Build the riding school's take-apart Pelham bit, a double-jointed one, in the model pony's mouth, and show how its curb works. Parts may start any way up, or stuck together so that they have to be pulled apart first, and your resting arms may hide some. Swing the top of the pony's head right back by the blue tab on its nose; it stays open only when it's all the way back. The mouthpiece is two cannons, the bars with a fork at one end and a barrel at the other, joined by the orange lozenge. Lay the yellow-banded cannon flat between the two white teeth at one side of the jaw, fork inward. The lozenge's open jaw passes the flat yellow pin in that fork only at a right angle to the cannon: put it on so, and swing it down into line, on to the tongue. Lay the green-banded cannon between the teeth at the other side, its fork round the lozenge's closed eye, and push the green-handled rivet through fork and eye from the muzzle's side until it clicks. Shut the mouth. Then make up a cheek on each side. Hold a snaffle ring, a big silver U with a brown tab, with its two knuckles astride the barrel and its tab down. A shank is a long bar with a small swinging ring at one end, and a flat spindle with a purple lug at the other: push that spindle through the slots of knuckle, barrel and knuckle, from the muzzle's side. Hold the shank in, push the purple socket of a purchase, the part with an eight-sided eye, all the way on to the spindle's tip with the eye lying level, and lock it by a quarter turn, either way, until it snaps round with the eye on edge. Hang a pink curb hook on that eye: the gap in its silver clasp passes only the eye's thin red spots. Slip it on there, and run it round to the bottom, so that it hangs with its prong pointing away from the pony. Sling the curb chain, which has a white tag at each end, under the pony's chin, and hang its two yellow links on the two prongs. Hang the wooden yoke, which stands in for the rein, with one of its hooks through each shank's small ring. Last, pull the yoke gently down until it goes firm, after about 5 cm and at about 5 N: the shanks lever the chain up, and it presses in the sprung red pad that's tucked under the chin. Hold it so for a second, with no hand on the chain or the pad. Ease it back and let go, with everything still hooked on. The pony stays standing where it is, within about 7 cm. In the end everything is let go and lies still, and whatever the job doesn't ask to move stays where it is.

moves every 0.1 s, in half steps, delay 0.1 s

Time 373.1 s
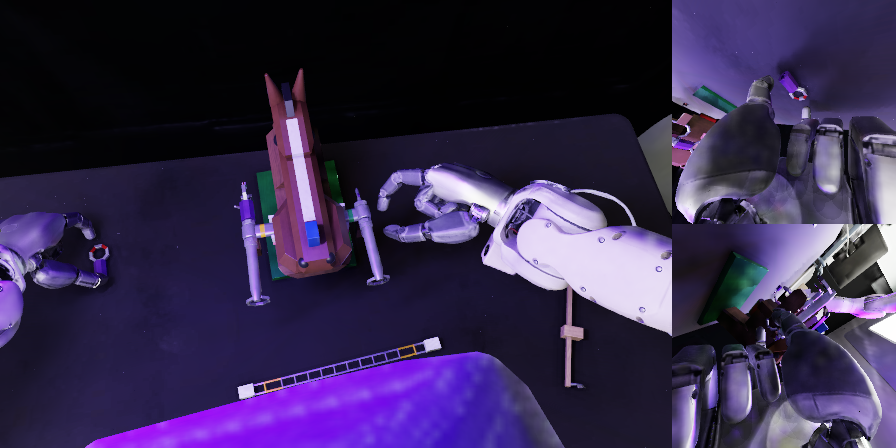C564 R519669334419557487516500401025e610610265 L410693329524597506457505590067e396592243

L500506500
L500506500
L502506500
L502508500
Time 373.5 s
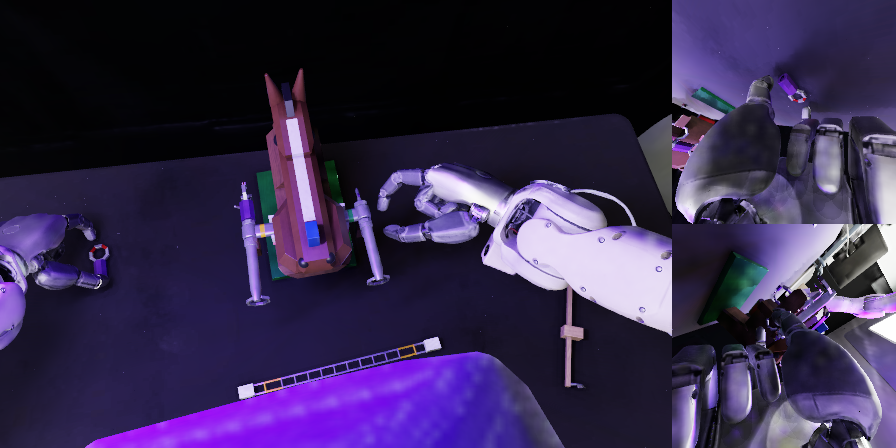C564 R519669334419557487516500401025e610610265 L410694329524597506457505590067e397593243

L502506500
L502504500500500500495
L500506502500500500495
L500508500
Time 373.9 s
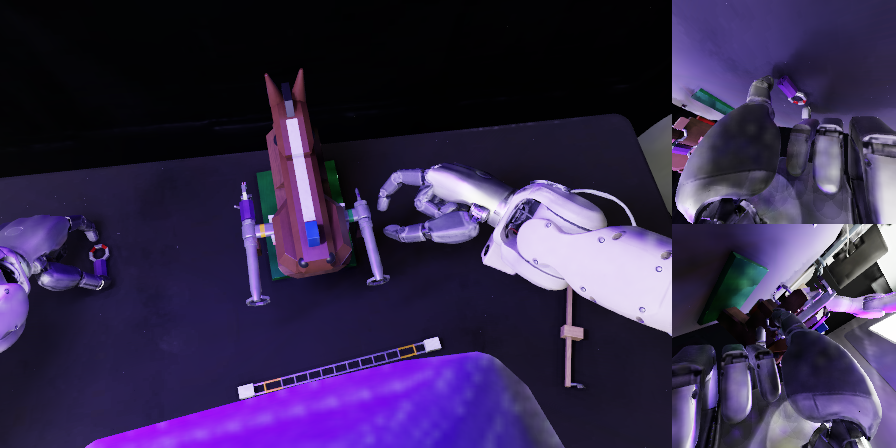C564 R519669334419557487516500401025e610610265 L410696329524597506457505590066e397594244

L502506500
L500506500
L500504500
L502504500500500500494
